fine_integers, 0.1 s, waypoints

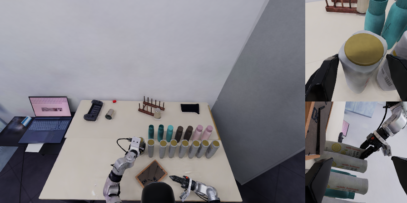R 208 -90 118, 37 93 0, -27 10 96, 75. L 404 93 165, 84 -29 -45, -32 -95 0, 59. Camera -43 44 1009, 69 -4 -72, -4 -100 2
20812,-9001,11782,806,19393,18405,7486,40425,9280,16487,25072,-4143,15376,5866

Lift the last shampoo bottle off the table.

20833,-8996,11806,848,19511,18327,7636,41571,8898,15858,24951,-4172,15594,1878
